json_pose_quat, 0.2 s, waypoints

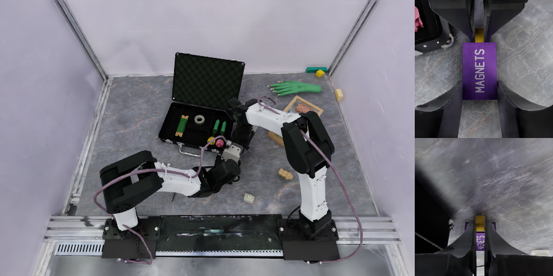R 292 -77 19, -3 1 -100, -49 -87 0, 10. L 230 -43 19, 71 -39 -59, -49 -87 -1, 38. Camera -112 15 859, 49 3 -87, 1 -100 -3
{"right": {"position": [0.292, -0.077, 0.019], "rotation": [0.003, -0.968, 0.252, 0.017], "gripper": 0.010}, "left": {"position": [0.230, -0.043, 0.019], "rotation": [0.109, 0.862, -0.226, 0.441], "gripper": 0.038}}

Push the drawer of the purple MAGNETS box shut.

{"right": {"position": [0.294, -0.079, 0.018], "rotation": [0.002, -0.967, 0.252, 0.021], "gripper": 0.026}, "left": {"gripper": 0.000}}
